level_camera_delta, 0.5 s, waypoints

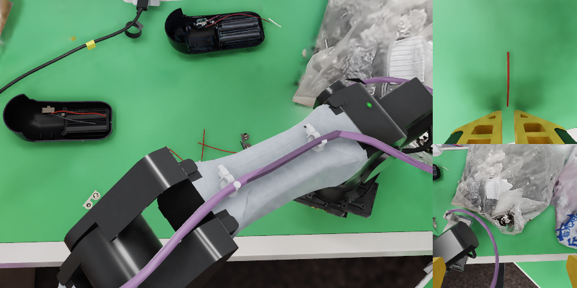R 272 548 266, -1 89 46, 100 1 0, 93. L 122 838 220, -1 100 -1, 95 1 -32, 5. Camera 856, -1 94 33, 100 1 0

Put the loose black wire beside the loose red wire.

R500500500 L459452520499459501507
